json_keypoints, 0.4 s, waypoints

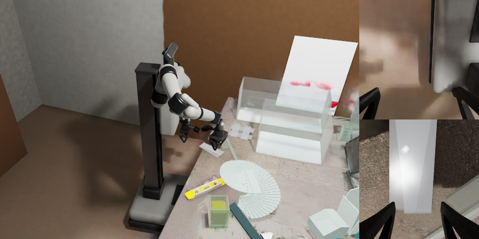R 350 -149 43, -1 0 -100, 45 89 0, 54. L 74 304 -278, 1 0 -100, 0 -100 0, 89. Base. Camera 431 -1647 1249, -17 81 -56, 98 20 0
{"right": {"points": [350.4, -149.3, 163.0, 332.9, -182.6, 43.1, 366.4, -116.1, 42.9]}, "left": {"points": [72.1, 303.6, -158.4, 73.7, 249.1, -278.3, 73.8, 358.0, -278.4]}, "base": [0.0, 0.0, 0.000]}

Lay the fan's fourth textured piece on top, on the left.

{"right": {"points": [351.7, -151.5, 162.3, 335.7, -185.7, 42.3, 369.5, -118.1, 42.4]}, "left": {"points": [72.0, 303.6, -158.6, 73.7, 248.6, -278.5, 73.8, 358.2, -278.7]}}
